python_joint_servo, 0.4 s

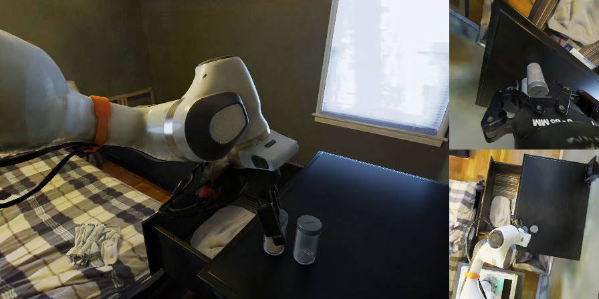R joints 18 -16 -35 -126 -30 125 57, 500 -232 59, 16 -31 -94, 86 50 -2, 88. Camera 108 -400 438, 71 55 -44, 61 -79 -1
arm.servo_j([0.310, -0.287, -0.604, -2.200, -0.521, 2.177, 0.990])
arm.gripper.move(0.088)

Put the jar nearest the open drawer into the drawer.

arm.servo_j([0.312, -0.293, -0.609, -2.208, -0.512, 2.184, 1.007])
